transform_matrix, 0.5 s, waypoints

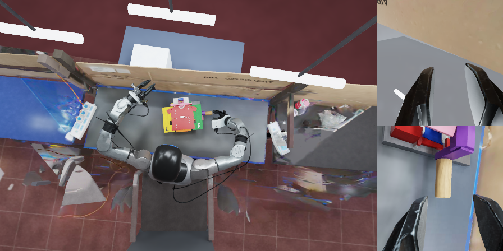R 321 -185 81, 34 65 -68, 76 23 60, 39. L 372 155 333, 78 -62 -5, 62 78 -7, 25. Camera 55 -72 1270, 15 2 -99, 15 -99 0
right matrix: -0.545 0.764 0.345 0.321 0.728 0.227 0.647 -0.185 0.416 0.604 -0.680 0.081; gripper: 0.039
left matrix: -0.085 0.615 0.784 0.372 -0.025 0.785 -0.619 0.155 -0.996 -0.072 -0.052 0.333; gripper: 0.025

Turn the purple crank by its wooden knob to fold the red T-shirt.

right matrix: -0.558 0.743 0.370 0.316 0.706 0.189 0.682 -0.185 0.437 0.642 -0.630 0.072; gripper: 0.040
left matrix: -0.085 0.615 0.784 0.372 -0.024 0.786 -0.618 0.155 -0.996 -0.071 -0.052 0.333; gripper: 0.027
